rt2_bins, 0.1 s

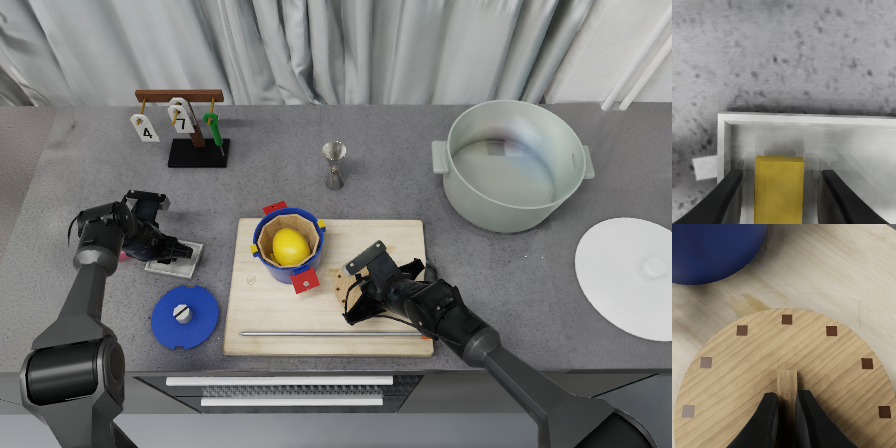R 326 -48 61, 47 37 -80, 62 -78 1, 10. L 411 348 17, 23 -4 -97, -20 -98 0, 33. Camera 3 -2 870, 48 1 -87, 0 -100 -1

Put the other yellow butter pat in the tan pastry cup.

0 128 128 128 128 128 128 242 128 128 128 129 129 129 210
